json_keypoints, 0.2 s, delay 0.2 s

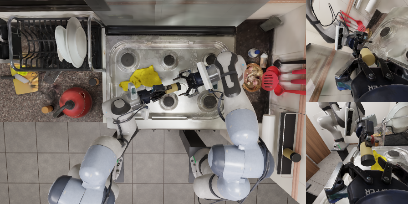R 447 -98 202, -38 89 -26, 92 33 -22, 82. L 441 -59 218, 28 -92 -25, -50 8 -86, 42. Camera 507 18 1372, -11 0 -99, 0 -100 0
{"right": {"points": [492.0, -204.9, 233.1, 400.1, -114.7, 212.9, 493.8, -81.6, 191.0]}, "left": {"points": [406.7, 51.4, 248.4, 425.4, -57.0, 191.3, 456.4, -62.0, 244.4]}}

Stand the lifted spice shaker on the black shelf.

{"right": {"points": [489.9, -204.8, 234.3, 397.8, -114.7, 213.8, 492.0, -81.4, 192.2]}, "left": {"points": [404.9, 52.6, 248.4, 433.4, -57.5, 208.5, 444.5, -59.3, 227.3]}}
